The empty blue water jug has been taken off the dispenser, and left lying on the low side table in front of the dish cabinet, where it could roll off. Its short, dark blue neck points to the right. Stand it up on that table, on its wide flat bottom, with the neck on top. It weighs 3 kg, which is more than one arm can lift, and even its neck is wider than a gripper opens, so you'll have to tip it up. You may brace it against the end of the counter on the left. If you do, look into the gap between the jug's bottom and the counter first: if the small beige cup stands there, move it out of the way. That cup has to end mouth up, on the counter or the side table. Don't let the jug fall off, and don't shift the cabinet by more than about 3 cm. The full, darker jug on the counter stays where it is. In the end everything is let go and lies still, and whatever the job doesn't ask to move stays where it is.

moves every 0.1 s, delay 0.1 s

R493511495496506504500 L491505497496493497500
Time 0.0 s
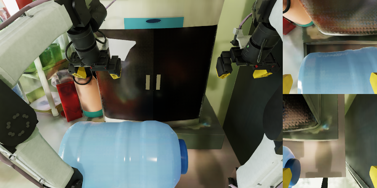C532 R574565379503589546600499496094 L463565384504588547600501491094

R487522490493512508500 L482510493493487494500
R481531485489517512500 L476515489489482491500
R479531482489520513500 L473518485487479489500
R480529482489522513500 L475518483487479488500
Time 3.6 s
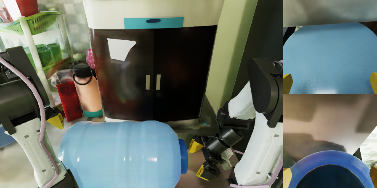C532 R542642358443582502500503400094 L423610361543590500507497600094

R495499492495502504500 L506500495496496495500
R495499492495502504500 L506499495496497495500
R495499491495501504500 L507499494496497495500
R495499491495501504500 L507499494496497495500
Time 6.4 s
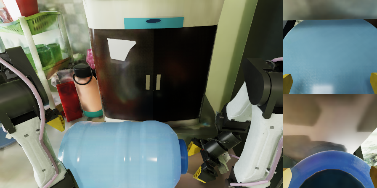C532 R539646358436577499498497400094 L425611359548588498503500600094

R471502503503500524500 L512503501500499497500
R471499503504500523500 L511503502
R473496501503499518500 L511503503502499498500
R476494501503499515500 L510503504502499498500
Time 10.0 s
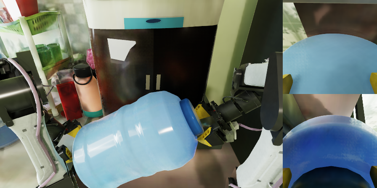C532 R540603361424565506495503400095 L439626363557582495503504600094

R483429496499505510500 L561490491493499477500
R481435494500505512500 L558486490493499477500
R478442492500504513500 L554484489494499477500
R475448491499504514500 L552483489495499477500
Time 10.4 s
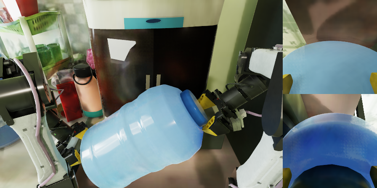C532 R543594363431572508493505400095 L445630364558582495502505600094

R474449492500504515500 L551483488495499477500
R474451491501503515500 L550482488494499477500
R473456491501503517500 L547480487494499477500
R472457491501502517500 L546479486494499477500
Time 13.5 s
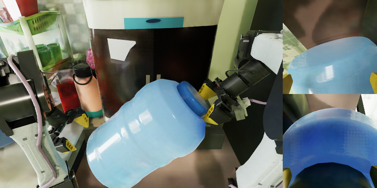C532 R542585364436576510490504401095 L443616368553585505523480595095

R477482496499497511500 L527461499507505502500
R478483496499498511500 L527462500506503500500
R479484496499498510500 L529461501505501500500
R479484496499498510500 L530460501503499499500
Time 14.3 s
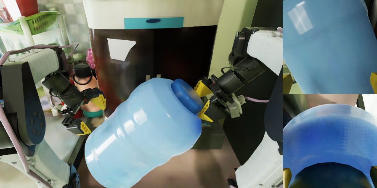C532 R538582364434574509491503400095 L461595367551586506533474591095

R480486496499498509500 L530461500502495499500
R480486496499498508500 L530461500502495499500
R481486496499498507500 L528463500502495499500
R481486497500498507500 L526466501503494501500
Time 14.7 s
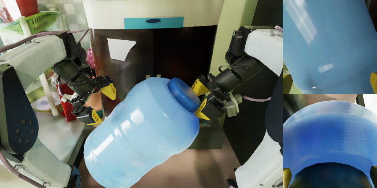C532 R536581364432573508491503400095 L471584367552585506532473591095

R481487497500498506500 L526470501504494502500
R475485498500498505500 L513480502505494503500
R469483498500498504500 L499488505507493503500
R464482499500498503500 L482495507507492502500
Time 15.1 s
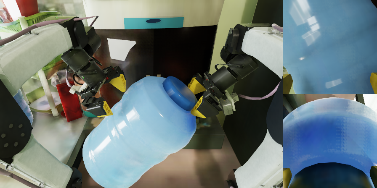C532 R532579364432573507492502400095 L479577365551586507531474591095

R463483501 L476498506508494501500
R461483502 L472501504507496499500
R461485504 L471503501506499498500
R470489503 L471503499506501497500
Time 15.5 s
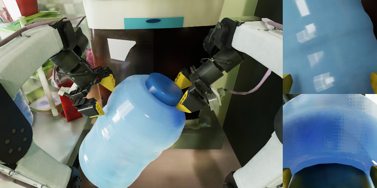C532 R520573364430571506495503400095 L470578367549586515521472594095

R481494503498502499500 L472504497506502496500
R498497503497504498500 L472505495506502496500
R508498503498503498500 L473506494506502496500
R520498502 L475507492506502496500
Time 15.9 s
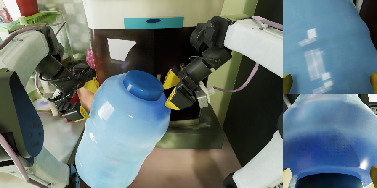C532 R514572364429570505495502400095 L457581367548585520513470595095

R529499501 L479508492505502495500
R536501500 L484508492504502493500
R537501497500496500500 L489508493503502492500
R531500494501496501500 L495508493503502490500
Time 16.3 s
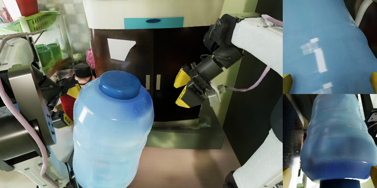C532 R525573367431572509489502401095 L444586366545585526505468595095

R524499491502496502500 L500507493502503489500
R511496490502495502500 L505505493502503488500
R503495490501495502500 L510504492501504486500
R497495491499496502500 L514501491501504485500
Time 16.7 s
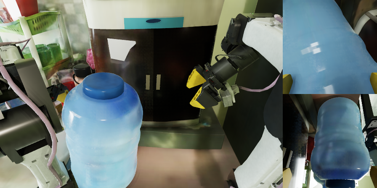C532 R534574368432573511489504401095 L435591367543585529500467594095

R497495493499497503500 L518500490500505485500
R497495494499498503500 L521499489500505484500
R497495495499498502500 L522498489500505484500
R496496495498498502500 L517495493501506489500
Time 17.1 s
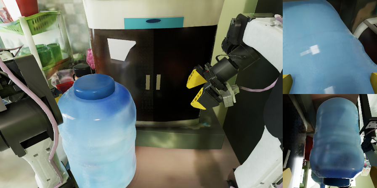C532 R533574367432572510491505401095 L430595367544584532497466594095

R497496495498498502500 L511493497502507496500
R498496495 L505491501504508501500
R498495495 L497490504506508506500
R497495495 L487487504505507507500
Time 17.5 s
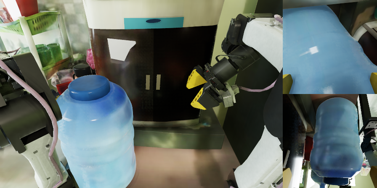C532 R533574367432572509491504400095 L427596368543584532497465594095

R497495495 L480486503504505506500
R497495496 L478488502503504505500
R498495496 L476490502503503505500
R498495496 L479492501502503505500
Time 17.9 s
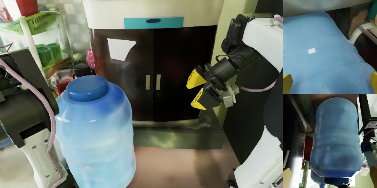C532 R533574367432572509491504400095 L422593369542585533501463593095

R498495496 L480492502502503505500
R497495496 L482493502502503504500
R497495496 L485494501502503504500
R497496496 L487494501501503504500
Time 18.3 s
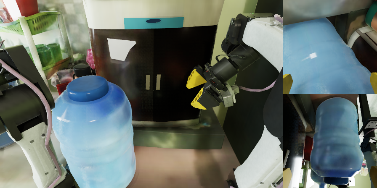C532 R533574367432572509492504400095 L417592369541585534501463593095

R498496496 L488494501501503504500
R498496496 L487494502502503504500
R498496496 L487495501502502504500
R498496496 L490496501501502504500
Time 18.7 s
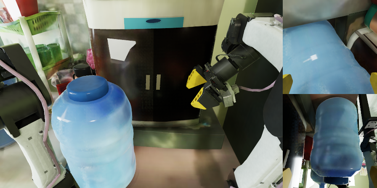C532 R533574367431572509492504400095 L414591369542585533501463593095

R498496496 L493496501501502504500
R498497495 L495496502501503504500
R498498495 L495496502502502504500
R498498495 L495496502502502504500
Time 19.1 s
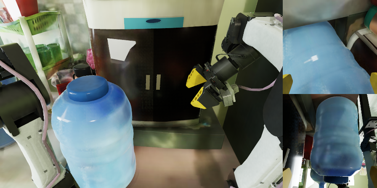C532 R533573367431572509492505400095 L414591369542585533502463593095

R498498495 L495496502502502504500
R498498495 L495496502502502504500
R498498495 L495496502502502504500
R499498495 L495496502501502504500
R499499495 L495496502501502504500
R499500494 L495497501501501504500
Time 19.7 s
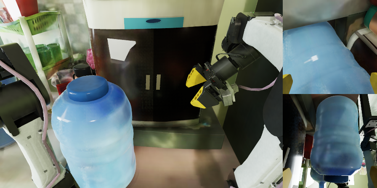C532 R533573367431571509492506400095 L413591369541585533503462593095

R499500494 L497499501501501503500
R499500494 L497499501501501503500
R499500494 L497499501501501503500
R499500494 L497499501501501503500
R499500494 L497499501
R499500494 L497499501
R499500494 L497499501
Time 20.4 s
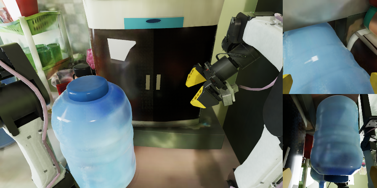C532 R533573367431571509492506400095 L413590369541585533503462593095

R500500494 L498499502
R500500494 L498498502
R499500494 L498498501
R499500494 L499498501
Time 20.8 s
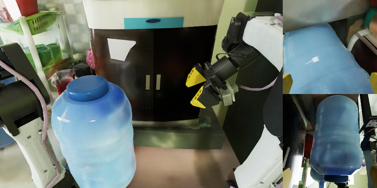C532 R533573367430571509492506400095 L413591369540586533504462593095

R500500494 L499498501
R500500494 L499498502
R500500494497500501500 L499498501
R500500494 L499498502
R499500494497500500500 L499498501
R499501494497500500500 L499498501
R500501494497501500500 L499498502
R500501494497501500500 L499498502
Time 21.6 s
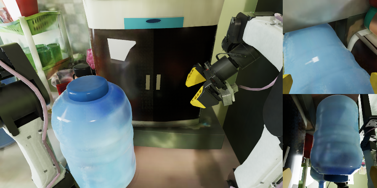C532 R533573367430571509493506400095 L413591369540586533504462593095

R500501494497501500500 L499498501
R500501494497501500500 L499498501
R500501494497501500500 L499498502
R500501494497501500500 L499498502
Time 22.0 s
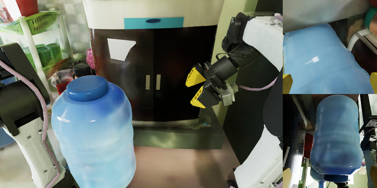C532 R533573367430571509493506400095 L413591369540586533504462593095

R500501494497500500500 L499498501
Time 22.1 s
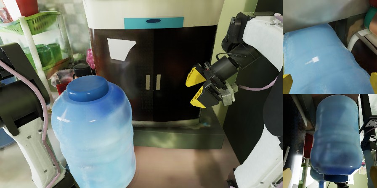C532 R533573367430571509493506400095 L413591369540586533504462593095

done
